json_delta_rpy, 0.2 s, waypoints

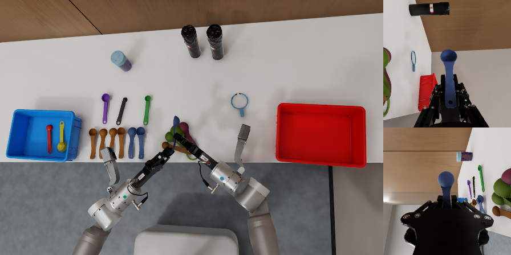R 552 -52 134, 62 79 0, 0 0 -100, 15. L 510 -25 132, 70 -71 0, -1 -1 100, 29. Camera 447 -216 861, 18 17 -97, 1 -99 -17

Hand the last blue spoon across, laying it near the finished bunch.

{"right": {"position": {"x": 0.6, "y": -0.6, "z": 0.3}, "rotation": {"roll": 0.0, "pitch": 0.0, "yaw": -0.1}, "grip": 0.00}, "left": {"position": {"x": 8.3, "y": -10.6, "z": 2.1}, "rotation": {"roll": -0.1, "pitch": -0.4, "yaw": 0.1}, "grip": 0.00}}
